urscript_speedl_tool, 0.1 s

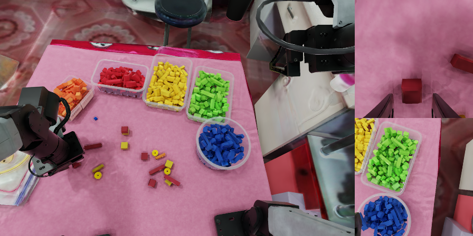R 256 247 253, -6 88 48, 99 0 13, 98. L -239 529 121, 0 100 0, 83 0 55, 35. Camera 560, 8 89 45, 100 -9 0

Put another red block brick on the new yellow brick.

speedl(in_tool([0.000, 0.000, 0.000, 0.00, 0.00, 0.00]), a=5) # right
rq_move(0) # right
speedl(in_tool([0.000, -0.002, 0.033, 0.00, 0.00, 0.00]), a=5) # left
rq_move(164) # left
